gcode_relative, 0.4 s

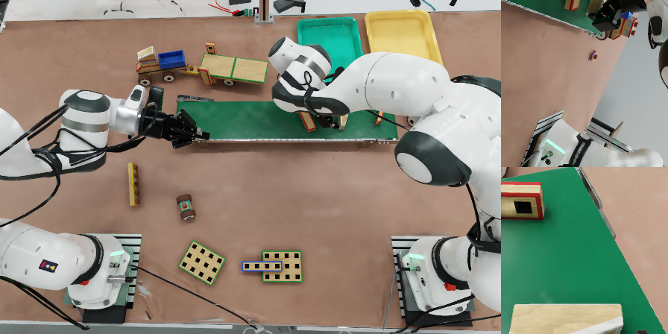R 463 -263 94, -26 -66 -71, -94 35 1, 83. L 318 164 271, -11 -94 -32, 40 -34 85, 0. Camera -22 4 1024, 31 4 -95, 1 -100 -4

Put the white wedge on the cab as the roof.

T1 G91 G1 X-1.3 Y-2.3 Z-3.5 A-0.3 B0.0 C0.3 S83.4
